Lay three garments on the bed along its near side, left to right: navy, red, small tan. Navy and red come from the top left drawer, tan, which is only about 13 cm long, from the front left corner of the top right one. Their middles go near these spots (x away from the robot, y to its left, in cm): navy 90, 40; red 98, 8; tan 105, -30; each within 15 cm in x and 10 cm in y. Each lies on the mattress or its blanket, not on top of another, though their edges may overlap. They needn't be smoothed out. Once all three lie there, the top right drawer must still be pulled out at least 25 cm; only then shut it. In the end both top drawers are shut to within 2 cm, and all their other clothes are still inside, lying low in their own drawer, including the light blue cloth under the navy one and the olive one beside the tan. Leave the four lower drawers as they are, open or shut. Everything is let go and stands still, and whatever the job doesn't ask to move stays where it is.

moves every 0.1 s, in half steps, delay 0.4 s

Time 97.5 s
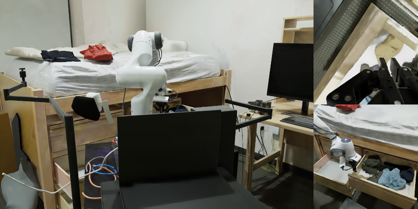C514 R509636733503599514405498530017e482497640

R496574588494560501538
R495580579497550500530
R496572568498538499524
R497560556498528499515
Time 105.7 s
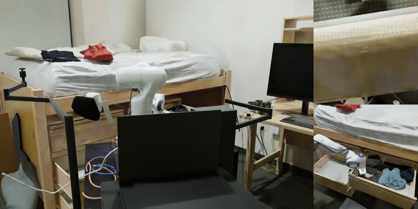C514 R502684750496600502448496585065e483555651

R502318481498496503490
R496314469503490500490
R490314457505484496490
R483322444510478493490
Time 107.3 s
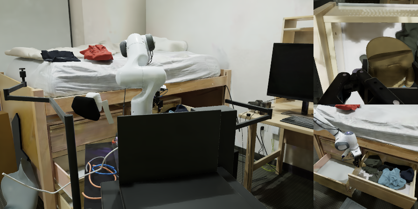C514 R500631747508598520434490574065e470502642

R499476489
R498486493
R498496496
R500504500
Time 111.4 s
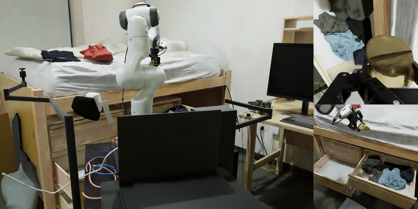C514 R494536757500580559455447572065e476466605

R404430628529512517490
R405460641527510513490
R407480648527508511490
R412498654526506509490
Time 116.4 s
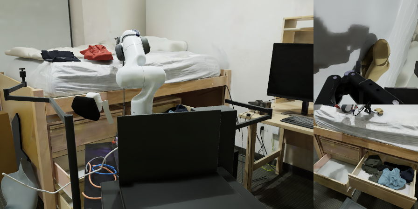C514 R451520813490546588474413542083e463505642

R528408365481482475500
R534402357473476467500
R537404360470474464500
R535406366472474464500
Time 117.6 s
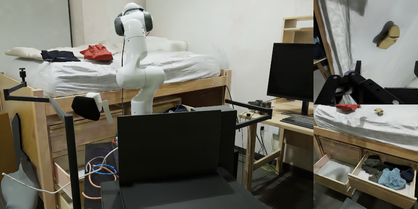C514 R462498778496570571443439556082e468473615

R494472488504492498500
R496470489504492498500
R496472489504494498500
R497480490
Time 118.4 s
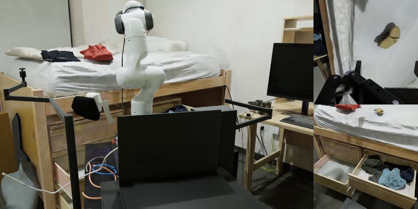C514 R462495775496571570439442554082e468471612

R499502504
R499500504
R499500504
R499500504
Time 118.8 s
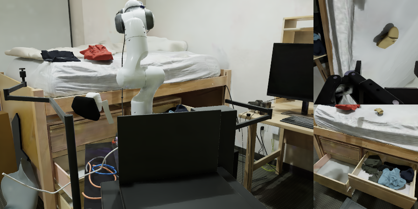C514 R462494774495571571438442553082e469470611

R499500504
R499500504
R499500504
R508514496498498499495
R518528486495494496495
R536556467489488491486
R550578448485484486491
R567602425479478484479
R574618406476474482487
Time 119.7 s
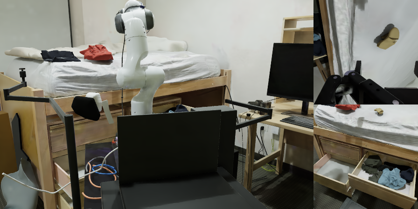C514 R462495773495571570438443553080e469470611

R580628392473470479474
R580632385473468479484
R579632384471466478474
R579632384471466478480
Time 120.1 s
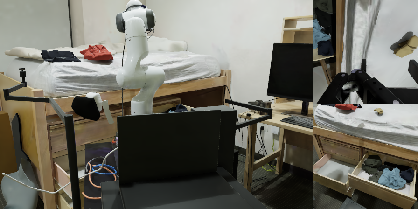C514 R469508769496577564430453553063e471469609

R577634386471468478476
R579636387473470479485
R578640391475472481473
R578644398478476483481
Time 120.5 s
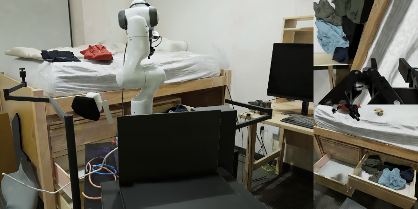C514 R482529755497586551418469548035e475466604

R575644409481480485488
R570644418484482488500
R567648428486486489500
R566652437489488491500
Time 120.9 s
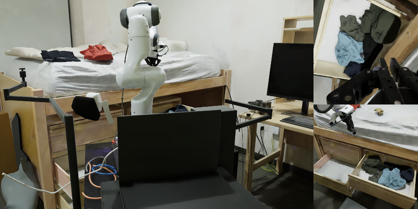C514 R493551740500593537409485539008e478465601

R564658446489492494500
R560662451492494497500
R558666457491498498500
R556668460493498500500
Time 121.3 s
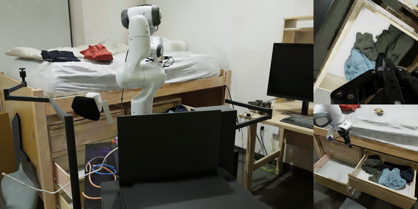C514 R503574727503596527405494531001e479465603

R553668467494498498500
R549668475496498499500
R539662485
R531654496497500500500
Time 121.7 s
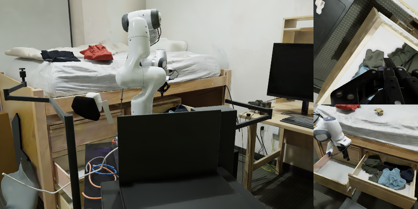C514 R511599717504598521404498528001e479470612

R521638511
R516624525
R511598531
R510578533
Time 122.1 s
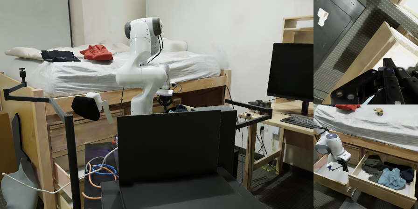C514 R517623710505599516404500527001e481479625

R510548530506502502500
R509524527506502502500
R510508523506502502500
R511498521506502502500
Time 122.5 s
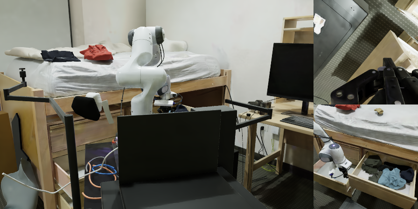C514 R517641709505599514403501526001e484490634

R511498519
R509498517
R509500512
R507502508
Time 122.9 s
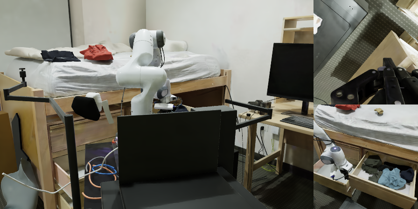C514 R518646710505599515403501526001e485494637

R502504504
R499504502
hold
hold
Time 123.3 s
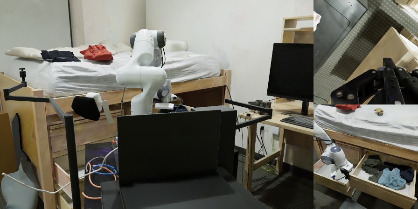C514 R519645712505598517404500526001e487494637

hold
hold
hold
R491498508
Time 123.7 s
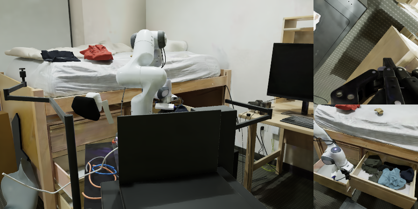C514 R519646712504598517404500527001e487495638

R484498518501496498500
R475498529
R470500533501494498500
R463502542504490498500
R456504552507488498500
R433504577514482498500
R413504600520478497500
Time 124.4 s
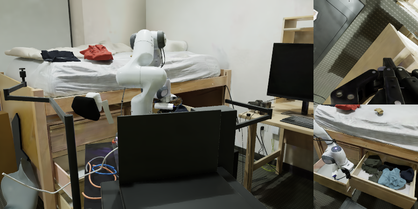C514 R517645715504598519403500525001e486495638

R395504621524472498500
R382504634526470499500
R377504640528468499500
R379506642528466499500
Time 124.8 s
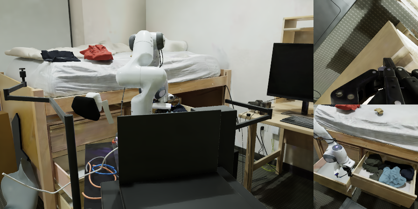C514 R512645721504597523402500520000e484497640

R385508641530468500500
R391510639530468500500
R397510638533470500500
R401512639534470501500
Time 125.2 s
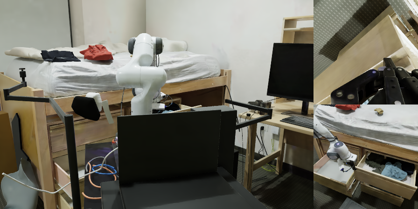C514 R496645738501593536400499506000e483503643

R404512635535472504500
R405512634535474504500
R412512624534476506500
R418510616534478506500
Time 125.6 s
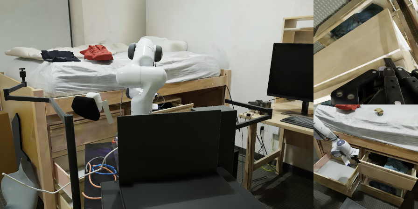C514 R478645757494587549400499491000e482514648

R428510604531482506500
R441510593531484506500
R452510579526488505500
R461510568525490504500
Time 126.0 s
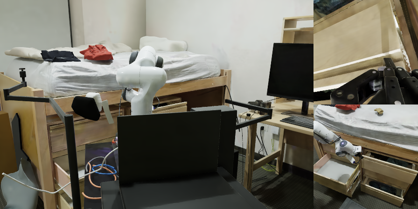C514 R464645774485578561402499478000e483528651

R470510555520492503500
R476508545516494502500
R485508529510494500500
R491508518507496498500
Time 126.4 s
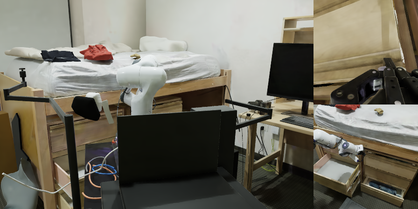C514 R454645786477569569405498470000e484543652

R490506510502496497500
R488506506501494498500
R483504502500494497500
R483506499500494497500
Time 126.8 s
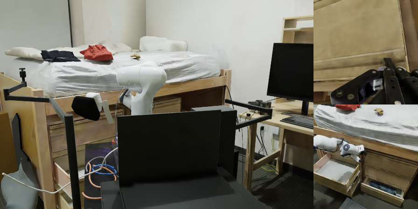C514 R452645791475563573405499469000e482554651

R483506499498494499500
R486506499
R488504499
R494502498
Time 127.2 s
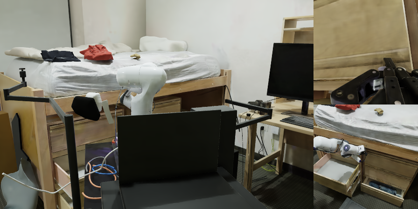C514 R453645792476562574405500469000e482556651

hold
hold
hold
hold
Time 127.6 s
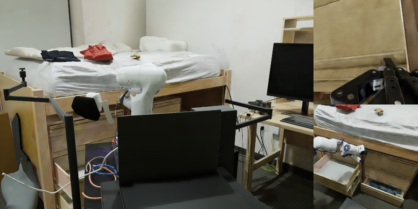C514 R451646792474563574406500467000e481557650

R509494482497504500500
R518488463494508498500
R533474424486514495500
R549458389480518493500
R563432349469522491533
R573412316460526490533
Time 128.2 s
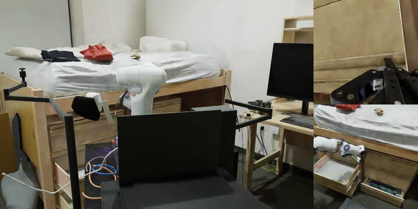C514 R450646792474563573406500467000e481555651

R568418285451524488540
R557448244441522488540
R500500500500500500540
R500500500500500500533
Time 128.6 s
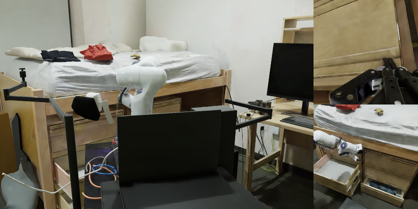C514 R453638787480565574403499475008e482542652

R497496498500500500524
R501488498500500500516
R503486500500500500507
R502484501
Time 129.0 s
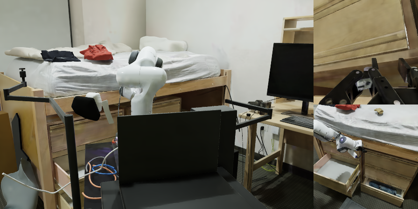C514 R458629784484568571402500478042e482527651

R502484501
R507488490500500500492
R514492478500500500493
R521494466500500500495
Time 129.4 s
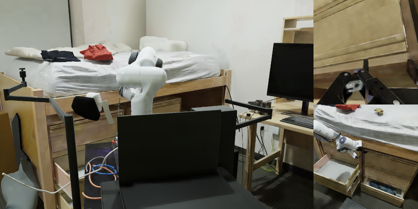C514 R458630783484569571402500478062e482528651

R531498456
R536498437495504496507
R535498421492504494507
R531492400488506493517
R531486390483508492511
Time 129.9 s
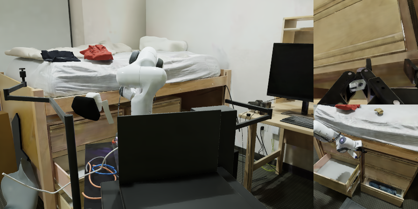C514 R458630783483568571402499478055e483527651

R532484396482508494509
R537482402483510492511
R535484411485510493510
R535488418486510495508
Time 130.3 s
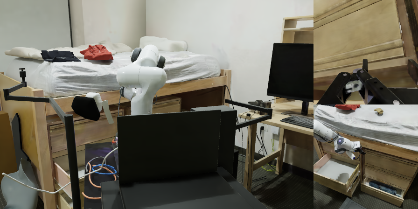C514 R460630776484570569402499479069e486522650

R530492427488508493500
R529492436489508494500
R526494449492506494500
R522494454494506495505
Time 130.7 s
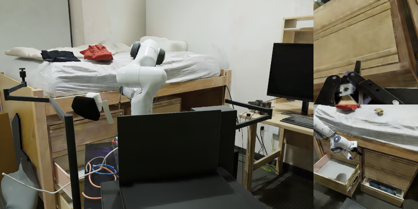C514 R462628766486574565402498481084e485512647

R523496457494506495505
R524496455492506497500
R524494455492506497500
R523494460494506495500
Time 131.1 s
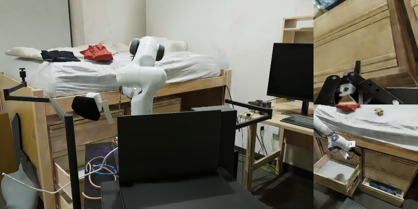C514 R463628761488577563402499483084e485508645

R522494464494506495500
R520496470495506496500
R519496475495504496500
R518498476495504496500
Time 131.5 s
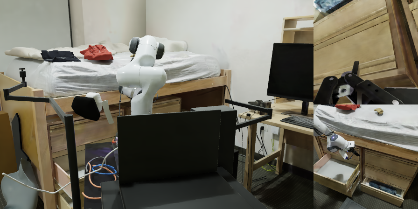C514 R463627758488578562401499483089e484505644

R520498477495504496500
R515498481
R508496486
R503498492
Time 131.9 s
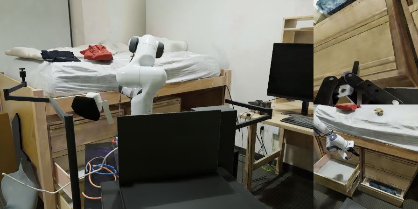C514 R464627756489578561401499484089e484504644

hold
hold
R499504502
R498504503
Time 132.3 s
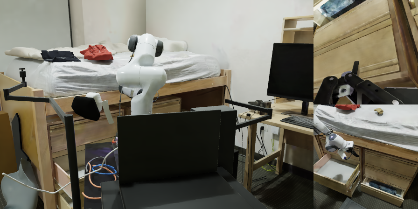C514 R466627754491580560401500486089e483502643

R499502504
R499502504
R499502504
R499502504
R499502504
R499502504
R499502504
R499502504
R499502504
R499502504
R499502504
R499502504
R499502504
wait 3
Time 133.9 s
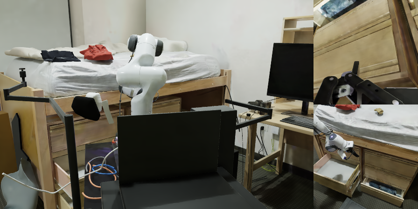C514 R466627754491580560401500486089e482502642

done
